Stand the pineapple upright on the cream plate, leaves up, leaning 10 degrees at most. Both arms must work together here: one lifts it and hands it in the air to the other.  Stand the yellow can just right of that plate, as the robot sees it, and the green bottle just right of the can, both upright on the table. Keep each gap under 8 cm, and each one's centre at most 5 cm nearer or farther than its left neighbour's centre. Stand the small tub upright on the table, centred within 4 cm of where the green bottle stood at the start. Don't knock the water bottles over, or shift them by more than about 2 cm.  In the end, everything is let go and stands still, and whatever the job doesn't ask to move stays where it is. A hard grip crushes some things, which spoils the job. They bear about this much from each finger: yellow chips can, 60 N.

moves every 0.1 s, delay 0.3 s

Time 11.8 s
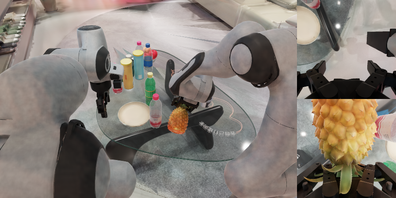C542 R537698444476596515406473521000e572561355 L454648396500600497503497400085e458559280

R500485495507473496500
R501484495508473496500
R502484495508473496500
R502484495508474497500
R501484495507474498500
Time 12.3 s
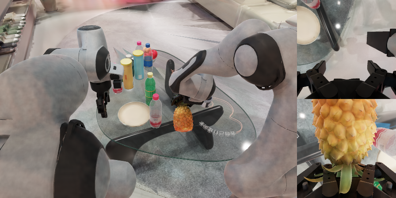C542 R536693444475595517404477486000e573559351 L454648396500600497503497400085e458559280

R501484495506474499500
R501484496506474500500
R500484497506474501500
R499483498505473502500
R498483499504473503500
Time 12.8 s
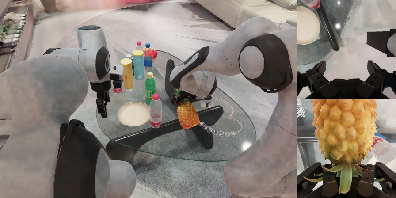C542 R535687444472594519414484451000e574557347 L454648396500600497503497400085e458559280

R497482501504473504500
R497482503504473505500
R497482503504473505500
R497482503504473505500
R497483504504474505500 L509497505501497498481
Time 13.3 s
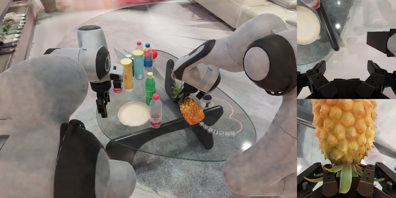C542 R535682443464592515434487426000e575556344 L454648396500600497503497400085e458559280

R498483504504474505500 L518494511502494496481
R498484504504475505500 L530490518504489493482
R499485504503477505500 L540488523505487491495
R501488504502481504500 L539490522504488492500
R502490504501483504500 L541490524504487491500
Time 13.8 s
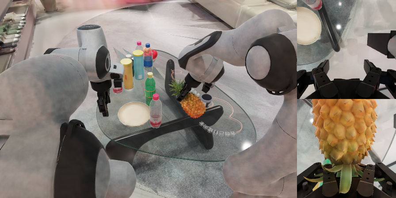C542 R533675444455589506468490406000e576556343 L455647397502600498506498400069e458559280

R503492504501483504500 L543491526503486491500
R503494504500483503500 L543492527503486490500
R504494505499482504500 L545492529503486490500
R504495506498481504500 L546492530503485489500
R505498507498481504500 L544492530503486490500
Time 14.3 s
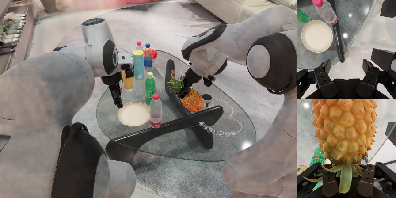C542 R531670443449586498493493400000e577556343 L468641404512599508522505403066e458559280

R506500509497481503500 L545491530503485490500
R506502510497481503500 L546491530503485489500
R506502510496481503500 L545491529502486489500
R505502511496481504500 L545491529502486489500
R506501511496481504500 L546491530503485489500
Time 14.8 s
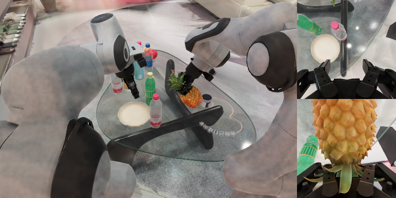C542 R530664442445583487516495401000e578556345 L483637413521596518540508409066e459558283

R507502511496482504500 L545492530503486489500
R507501510496481503500 L546492529503486489500
R507501510497481503500 L546492529503485489500
R507501510497481503500 L545492529503486489500
R507500510497481504500 L546492530503486489500
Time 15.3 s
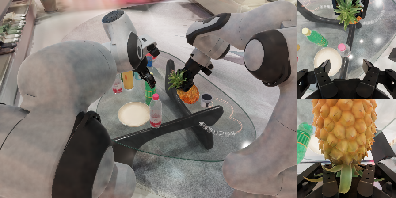C542 R529660442445579473538496408000e579559352 L498632422529591529556508418066e460556287

R507500510496481504500 L545493529502486489500
R507501510496482503500 L542495528502487490500
R507504511497487502500 L532498522501491492500
R507504511497488502500 L527502520500493493500
R507504509497488501500 L523505519500494494500
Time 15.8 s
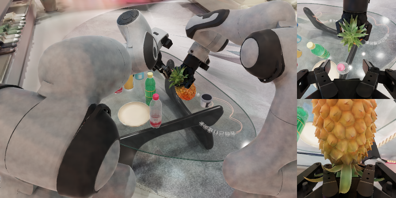C542 R529657442447575461557498418000e580562358 L511627429533586539569506428066e462555292

R508503508497488501500 L521506519500494494500
R508504509497489501500 L520506518500495494500
R508505509498491501500 L518506516499495495500
R509506509498492500500 L514507515499496496500
R509506509498492500500 L512508514499497497500
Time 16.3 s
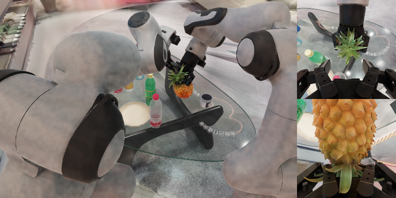C542 R528655443450573452569500428000e581565364 L520626435534583545576504435066e463554297

R509505508497492500500 L510509513499498497500
R509505508497493500500 L509510513499498498500
R509506509497494499500 L509509512499498498500
R509508509498496499500 L508507511499498498500
R510509508498497498500 L506506509
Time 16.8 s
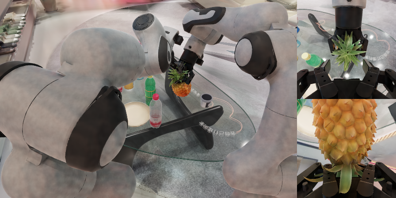C542 R528653443453571447576502435000e581567367 L524628438535581547578502437066e464553302

R510509508498498498500 L505504508
R510509507498498498500 L504504507
R508508507 L504503507
R505506506 L503503505
R502503503 L502502503
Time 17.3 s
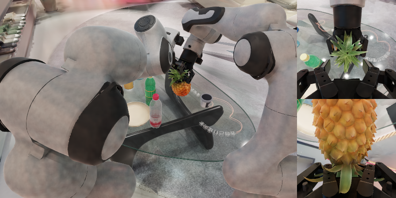C542 R528653443456571445579502438000e581569369 L525629439535581547579501438066e465553304

hold
R498498499
R498497498 L500499498
R499497497 L500498498
R500498497 L499499498
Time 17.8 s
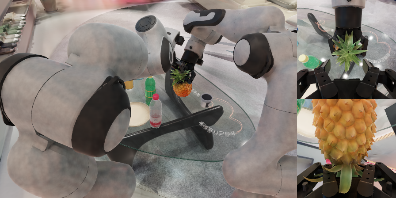C542 R530656446456570443579501439000e583572372 L526630441536581546579500439066e465553307

R501499497 L499499498
R501499497 L499499498
R501499497 L499499498
R501499497 L499499498
R501499497 L499499498
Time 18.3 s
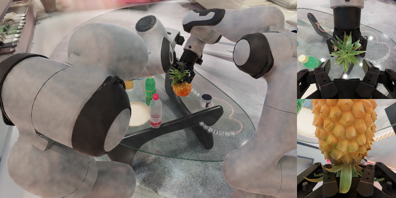C542 R530655446456570443579500439000e582572372 L526630441536581546579500439066e465553307

R501499497 L499499498
R501500497 L499499498
R501501497 L499499498
R501502498 L499499498
R501502499 L499500498
L499500498
L499501498
R499501502 L499502498
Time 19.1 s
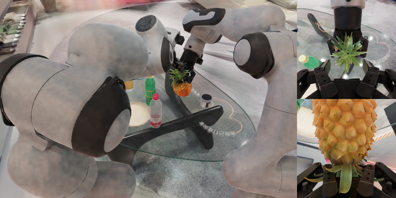C542 R530655445456570443579500439000e582571371 L526630441536581547579500439066e465553307

R499500502 L499502498
R499500502 L499502498
R499500502 L499501498
R499500502
R499500502
hold
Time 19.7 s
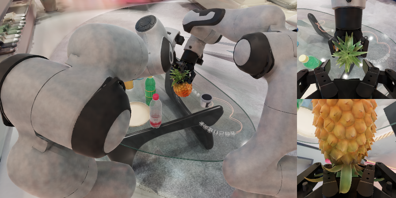C542 R530655444457570443579499439000e582571371 L526630441536581547579500439066e465553306

hold
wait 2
L504504502498500502500
L507507505496499505500
L511513509494498508500
L513517516493497510500
